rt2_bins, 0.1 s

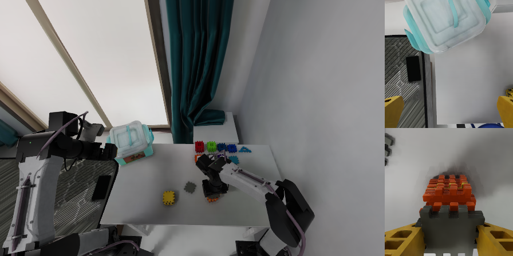R 219 -112 74, -1 -1 -100, 22 -98 1, 44. L 274 352 320, 49 0 -87, -2 -100 -2, 94. Camera -56 -26 840, 67 3 -75, 4 -100 -1

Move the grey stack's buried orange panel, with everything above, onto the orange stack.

0 129 129 127 130 128 127 145 128 128 128 128 128 128 0
